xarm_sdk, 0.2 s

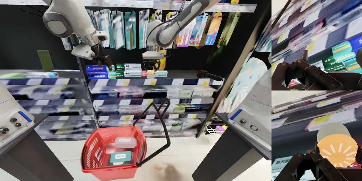R 413 -146 47, 15 -7 -99, 25 97 -3, 60. L 279 182 114, 40 -19 -90, 54 84 7, 88. Camera -306 2 268, 88 -3 -48, -2 -100 1
right.set_servo_cartesian([413.0, -145.8, 47.3, -178.0, 9.3, 165.9])
right.set_gripper_position(580)
left.set_servo_cartesian([279.1, 181.7, 114.5, 175.5, 26.1, 145.0])
left.set_gripper_position(850)

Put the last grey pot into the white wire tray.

right.set_servo_cartesian([393.3, -147.3, 65.7, -178.9, 12.9, 165.7])
right.set_gripper_position(192)
left.set_servo_cartesian([279.2, 181.5, 114.6, 175.5, 26.1, 145.1])
left.set_gripper_position(847)
